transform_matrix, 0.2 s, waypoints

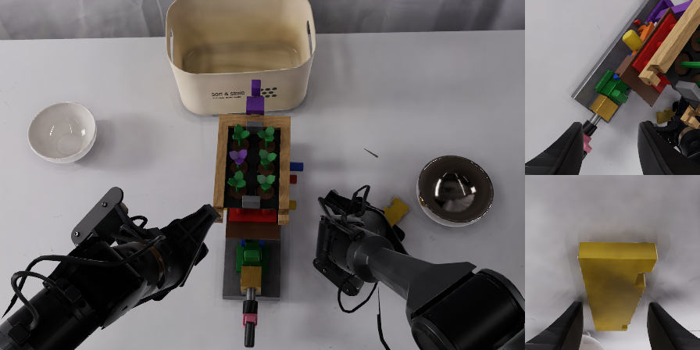R 383 -209 17, 43 -43 -79, 72 69 1, 45. L 261 85 238, 42 -23 -88, 54 -72 44, 37. Camera -3 -4 968, 45 -1 -89, -3 -100 0
right matrix: -0.544 0.721 0.429 0.383 0.576 0.693 -0.433 -0.209 -0.609 0.012 -0.793 0.017; gripper: 0.045
left matrix: 0.729 0.538 0.423 0.261 0.660 -0.716 -0.227 0.085 0.181 0.445 -0.877 0.238; gripper: 0.037

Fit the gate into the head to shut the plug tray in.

right matrix: -0.542 0.722 0.429 0.382 0.577 0.691 -0.434 -0.209 -0.610 0.012 -0.792 0.016; gripper: 0.041
left matrix: 0.730 0.538 0.422 0.261 0.660 -0.717 -0.226 0.085 0.181 0.444 -0.878 0.238
